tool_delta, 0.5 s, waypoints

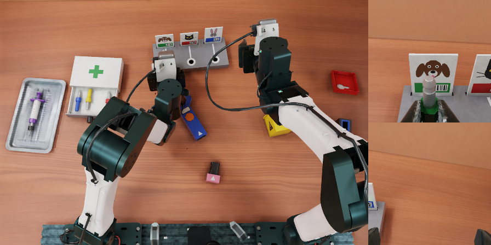R 191 726 467, 1 43 90, 99 -13 5, 71. L -63 809 467, -10 14 98, 99 -2 11, 14. Camera 897, -1 95 32, 100 1 0

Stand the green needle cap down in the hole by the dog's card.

R500500500500500500501 L487504506500498501494
